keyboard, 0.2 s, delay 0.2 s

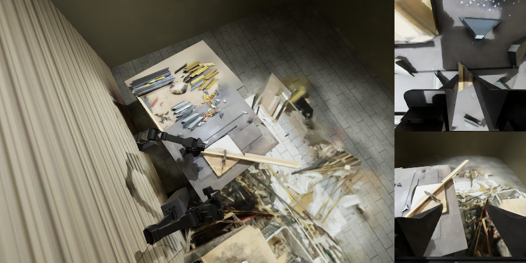R 142 1014 -163, 71 64 29, 39 -2 -92, 86. L -41 1278 175, 2 100 0, -85 2 -53, 24. Camera 1340, 0 97 24, 100 0 0

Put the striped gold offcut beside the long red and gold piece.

L> r1 x4
